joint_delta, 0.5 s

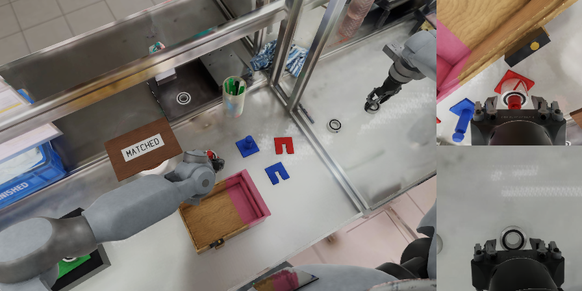R joints 31 39 -140 45 107 -37 -39, 425 -669 20, -1 0 -100, 0 -100 0, 63. L joints -3 -60 76 -101 72 -24 45, 479 -44 39, 40 -30 -87, 60 80 0, 64. Camera 129 85 988, 37 -17 -91, -42 -91 0

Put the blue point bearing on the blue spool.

R534516438525541518502477 L466598421394365525516500
